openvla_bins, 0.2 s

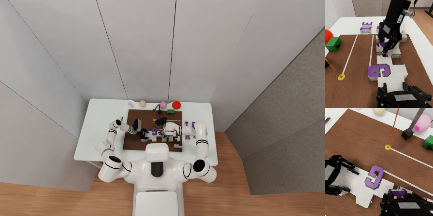R 2 206 1454, -14 19 97, 91 -37 20, 30. L -127 232 1459, 65 35 67, 2 88 -47, 44. Camera 1452, 1 -48 -88

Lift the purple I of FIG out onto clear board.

129 138 122 128 113 103 78 128 128 128 128 128 128 181
